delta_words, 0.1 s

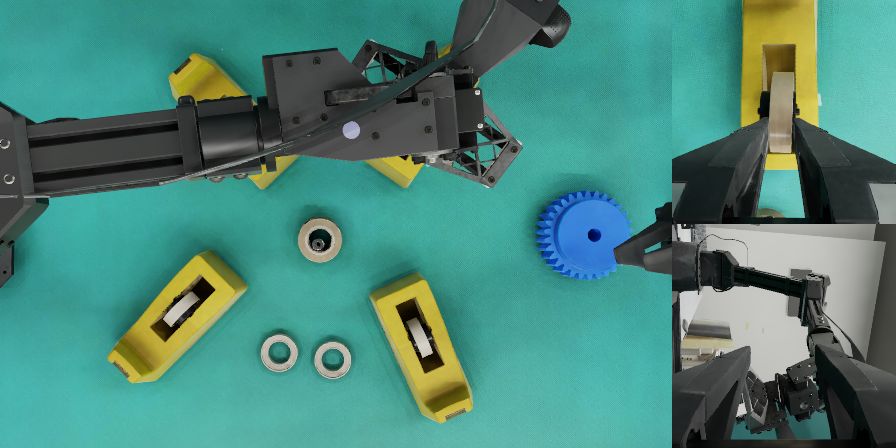R 239 486 -15, -96 -13 -24, 15 -99 -8, 36. L 86 595 117, 14 97 20, 82 0 -57, 11. Camera 722, 0 100 2, 100 0 0

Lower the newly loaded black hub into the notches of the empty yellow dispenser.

R left 1 down 6 away 3 tipnear 1 cw 1 tipright 1 open 1 L left 3 up 5 away 2 tipaway 0 close 11
